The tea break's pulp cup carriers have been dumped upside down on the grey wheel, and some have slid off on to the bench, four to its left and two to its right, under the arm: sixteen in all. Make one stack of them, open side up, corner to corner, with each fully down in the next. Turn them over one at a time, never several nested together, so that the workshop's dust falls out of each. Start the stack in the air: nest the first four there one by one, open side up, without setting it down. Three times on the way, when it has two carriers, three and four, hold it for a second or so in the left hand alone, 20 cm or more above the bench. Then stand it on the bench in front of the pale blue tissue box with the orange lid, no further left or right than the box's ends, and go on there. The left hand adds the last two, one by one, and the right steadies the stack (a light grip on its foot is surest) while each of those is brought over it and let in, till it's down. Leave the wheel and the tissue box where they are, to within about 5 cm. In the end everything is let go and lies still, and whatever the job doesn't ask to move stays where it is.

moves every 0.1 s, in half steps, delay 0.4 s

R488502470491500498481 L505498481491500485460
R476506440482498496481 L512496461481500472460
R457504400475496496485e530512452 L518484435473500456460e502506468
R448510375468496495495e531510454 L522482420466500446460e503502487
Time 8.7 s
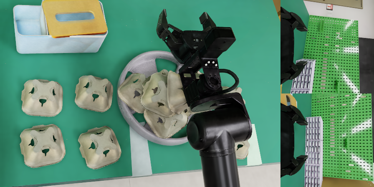C558 R580654394484498599599500516104e613668254 L456649369470484594596494529104e490670231

R441508362466494491500 L524470412462502445467
R440510356465494493500 L522470408461500439479
R437516357465494496500e466508463 L513462406460498438492
R439524361465494496500e461504469 L518472397454500433500e465476567
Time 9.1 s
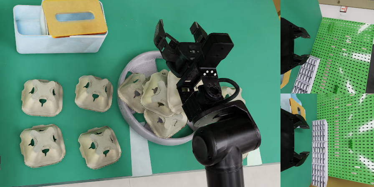C558 R575656380484514598599500516085e614670248 L460650360470510595591474531058e492671228

R444544367465494493500 L526470383447502422500e350468487
R446556371467496494500 L532470365440506412500e245430414
R455578383469496494500 L539488350426508406500e195380370
R457592393471496495500 L553514338414514402500e232364368
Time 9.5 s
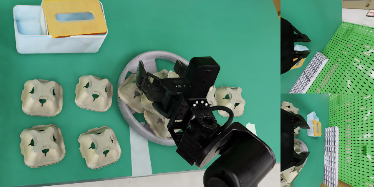C558 R564661351483541590598499520085e611672240 L465648346480542589577450540032e488669232

R459592399472496496500 L553532346411514412500e297368386
R464584410475496496500 L546532361420510424500e358386409
R480548448485498496500e512500479 L526522409446504455500e422426444
R490518480493498499500e511500499 L501512463476500489500e470468479
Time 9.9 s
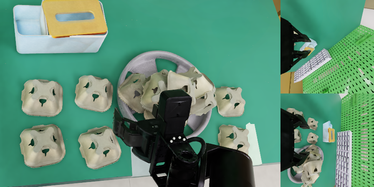C558 R554673326483560578598499522085e608672233 L468638333502556583554430546032e465663226

L499506492
L500502500
hold
hold
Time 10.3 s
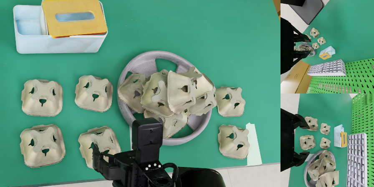C558 R548686312483571568597501524085e609672225 L475641313533576555530436570032e442647213

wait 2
R499530517501492498500
R498560534503482500500
R507582543502478497500e603488563
R507588543501478496500e593482566
R507584531501486496500
R503576515501494496500
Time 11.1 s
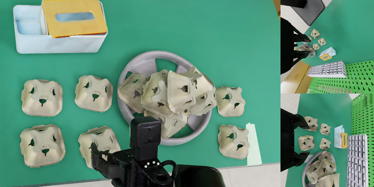C558 R548690314479570568596502528085e614672228 L475642313534577554530437571032e441647213

R498562499
R498550496
R498526496500498500462
R499512494499498502462
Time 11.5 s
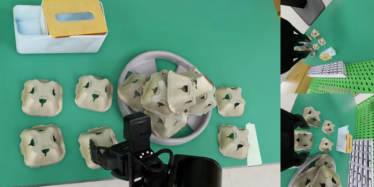C558 R549706322472570566592500539085e629670237 L475642313534577554530437571032e441647213

R500502497499500502472
R500502497500500500488
R500502497500500500488e505498507
R500502497500500500488
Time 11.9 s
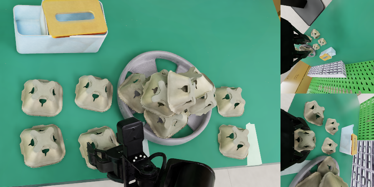C558 R548714322472570566592500540068e631669237 L475642313534577554530437571032e441647213

hold
hold
hold
R498476499
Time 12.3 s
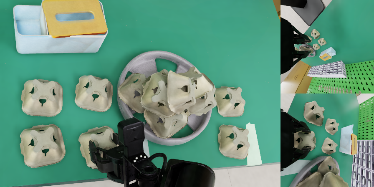C558 R548714322471570566592500540061e631669237 L475642313534577554530437571032e441647213

R498450499
R491406505496500515490 Le474468482
R484378510493502528490 Le467456477
R477372520486506550490 L497504495
R464380520477506568490
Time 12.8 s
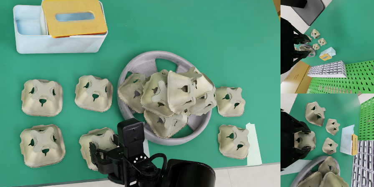C558 R549712321472571565592499540061e631669238 L475642313534577554530437571032e441646212

R471398521474508571490e498500499 Le470456479
R471408521473508573490e511498499 Le465444477
R475426519473508570490
R472430516472508572490
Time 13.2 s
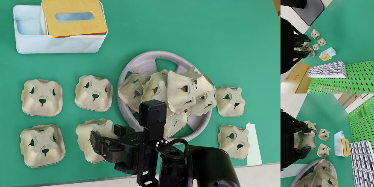C558 R543691321453567557587529539061e628670238 L475642313533578554530437572032e437642210

R470438512470506573490e495502481
R474444513472506575490e501500483 Le480464487
R478462508473504570490 Le480462487
R475466506473504573490
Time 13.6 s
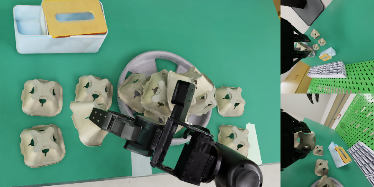C558 R535672324424544547559576526060e626670236 L474642313533578554531437572032e434637208

R479472511475506574490e473504479 L523500500502502497500
R481480511475508574490e480502490 L543500501501506496500
R481494505476506573490 L567502499502510494500
R479498504478504574490 L578500501502512494500
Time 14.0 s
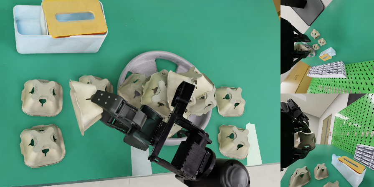C558 R529659325411506544510599507060e623671232 L475642313533577554531437572032e432633207

R482502506478504574490 L589504496502514494500
R485502509479506575490e460500535 L591504498502514494500
R483504509480506574490e476496560 L582504496502512494500
R476508504482504568490 L572502496502512494500e513522536
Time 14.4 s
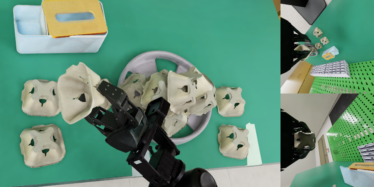C558 R526654327422465551455589493060e616672230 L484642313538576553531435570032e432633209

R475506503484502559490 L560502499502510494500e518530532
R475500503488500554490 L553500501501508493500
R477496500496498528490 L527500498
R477492497503494502490 L507500498
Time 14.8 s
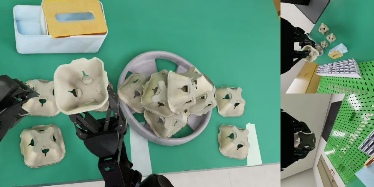C558 R526654329454437563414549486060e607672236 L501643312546573550534433566032e432633215

R496494502
L497504500
L497504500
L497502500
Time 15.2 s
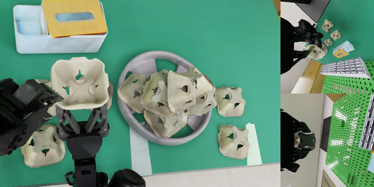C558 R523655330475431568403520485060e601669249 L509643312551571548536432564032e435638220

hold
hold
hold
hold
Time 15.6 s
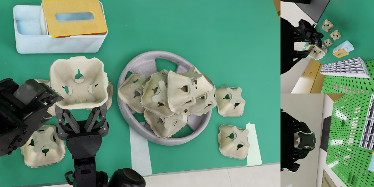C558 R523655330475431568403520485060e601669250 L509643312550571549535432564032e435637220

hold
hold
L513522516
L528542529503500500500
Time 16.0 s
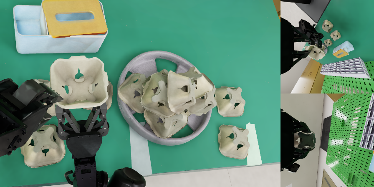C558 R523655330475431567403520485060e602669250 L509643312550571549535432564032e435637220

L532546528
L528538522
L517520514500502500467
L509506505500502500467
L500500503500500500479
L500500500500500500488
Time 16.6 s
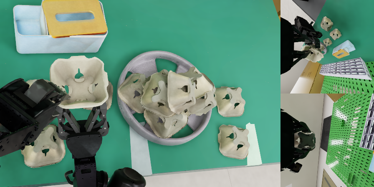C558 R523655330475431567403520485060e602669250 L513650317550571550535431563032e437640223

L500500500500502500489
L500500500500502500489
hold
hold
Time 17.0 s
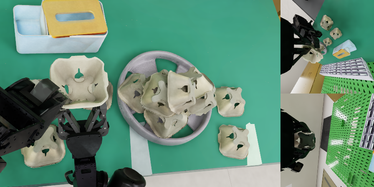C558 R523655330475431568403520484059e602669250 L515652318551571549535431563012e438641225

hold
R500500500500500500527
R500500500500500500527
R503508492502500491520 L493476499
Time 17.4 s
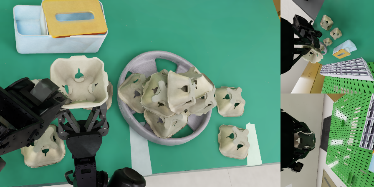C558 R523655330475431568403520485059e602669250 L515652318551571549535431563012e438641225

R508514483505500481506e554502509 L486450499
R511516486509498459500e595502506 L443446498502492504490
R504504485514492440500 L408460494502486507490
R515496491516492431500 L383484490500482510490
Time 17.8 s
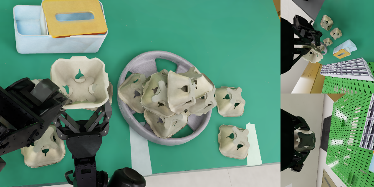C558 R523654330474431567404521484081e603669250 L515651318551571548536431563012e437641224

R519496492518494425500 L379498486497482510490
R521494496522494423500 L386506487495484509490
R517494495521494425500 L397506488497484508490e508510451
R512500494522496423500 L419506490498486506490e511516463
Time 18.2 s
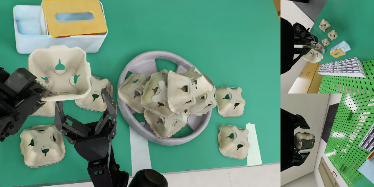C558 R523656327449439561417554484084e620669250 L502643316547572551534432565012e433635220

R508504493522496423500 L434504494499490504490
R502514491524500425500 L462502496499494502490
R496522489525500426500e522478520 L486502499
R488536483524500427500e502490520
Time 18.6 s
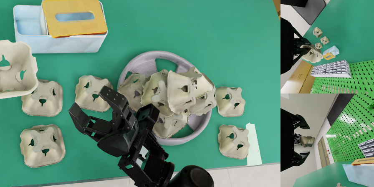C558 R525658326419470550461592492084e641663251 L481643314536576554532436570012e432632209

R488542486527504427500 Le492488497
R479554481528506428500 Le492486497
R470560477529504431500
R464572472528504428500
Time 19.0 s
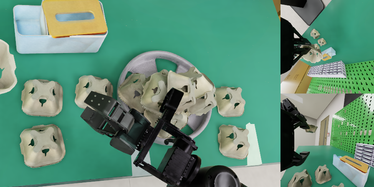C558 R524663324414513549519598509084e649657255 L475643313534577554530437571012e432633206

R465580473531506428500
R462580470529506431500
R462584470529506431500
R464572474527504440500e396522502
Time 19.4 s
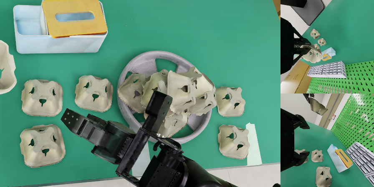C558 R522676322433545560568569525084e642657261 L475644313534577554530437571012e432632205

R467566477522504446500e402518492
R481540485511502470500
R489516489502498491500
hold
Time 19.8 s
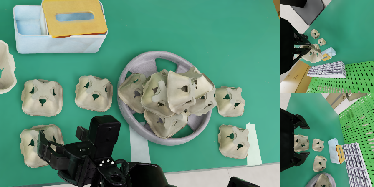C558 R517692318465556575593519530084e624661266 L475644313533577554530437571012e432632205

hold
hold
R495524519498502499500
R489542537497502498500
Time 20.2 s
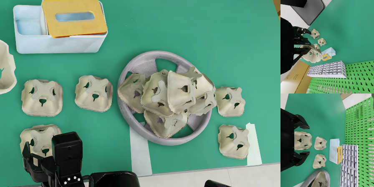C558 R513699315475555580596500530084e613663265 L475644313534577554530437571012e432632205

R493552528
R497554513
R501554498
R501546496
R499524494497500500463
R499508494497500500463
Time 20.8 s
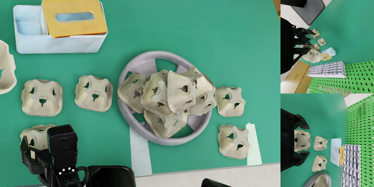C558 R512706320477556579596499529084e611663265 L475644313534577554530437571012e432632205

R498502496499500502472
R500502497500500500488
R500502497500500500488
R500502497500500500488
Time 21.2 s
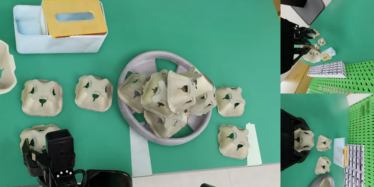C558 R512713320477557579596499529068e610664264 L475644313534577554530437571012e432632205

R498476499
R498450499
R502406507496500515490
R510382510493500528490
R524378519488500551490
R529388518480498571490
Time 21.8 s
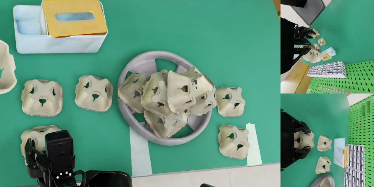C558 R512711319477558578596499529060e611664264 L475644313534577554530437571012e432632205

R542404521478502574490
R543414516476502573490e583504443
R542424515475502574490e571504436
R542432518475502574490
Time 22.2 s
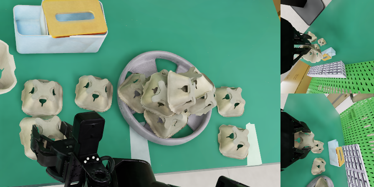C558 R513689320459555573591528529060e621662265 L475644313534577554530437571012e432632205

R536442516479502572490
R533446516479504572490
R526458513476504573490
R522464514479504572490
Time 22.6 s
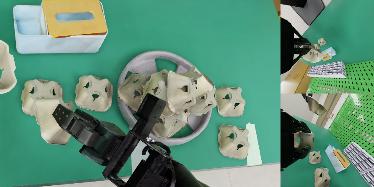C558 R519671323432537563560577520060e637662256 L475644313534577554530437571012e432632205

R514478514479506572490e469526445 L520488503500504500490
R509484512478506574490e452530447 L541476507501506498490e487478523
R503492510476506575490 L565462508502510497490
R499498512479508572490 L579458509502512494490
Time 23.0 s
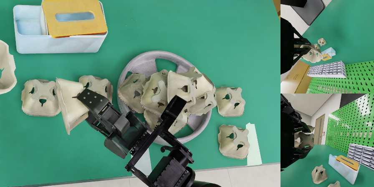C558 R524659325420504560510599506060e642663246 L475644313534577554530437571012e431631206

R493504509480508574490 L593466512502514494490
R488508509479508575490 L601476514504514495490e512520578
R487512507479506572490 L594494510504514495490e530556575
R484508508482506572490 L595502511505514491490
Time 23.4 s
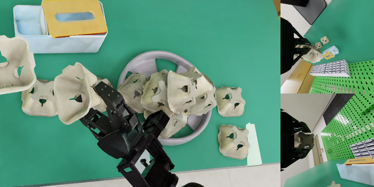C558 R526654328430471565455589492060e633668238 L484639314538576553531436570012e429628211

R485506509485506562490e430498537 L571510510502510494490
R484504508486504553490e441494545 L560510504501510496490
R485498503495500526490 L533504503
R487496500499498507490 L512500501
